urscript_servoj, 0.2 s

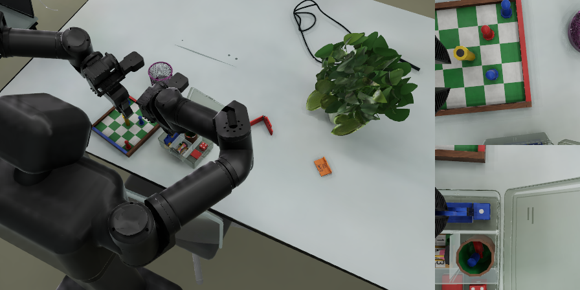R joints 91 -155 -75 -102 -162 -1 -72, 437 -22 72, 17 -3 -99, -18 -98 0, 4. L joints -95 46 -101 -104 158 47 68, 406 131 125, 9 -5 -99, -33 -95 2, 25. Camera -166 -492 1236, 46 23 -86, 44 -90 0
servoj([1.5884, -2.6976, -1.3008, -1.7719, -2.8224, -0.0099, -1.2581]) # right
rq_move(244) # right
servoj([-1.6634, 0.7943, -1.7647, -1.8228, 2.7558, 0.8265, 1.1909]) # left
rq_move(188) # left

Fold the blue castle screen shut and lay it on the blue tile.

servoj([1.5928, -2.6971, -1.2986, -1.7850, -2.8194, -0.0230, -1.2584]) # right
rq_move(255) # right
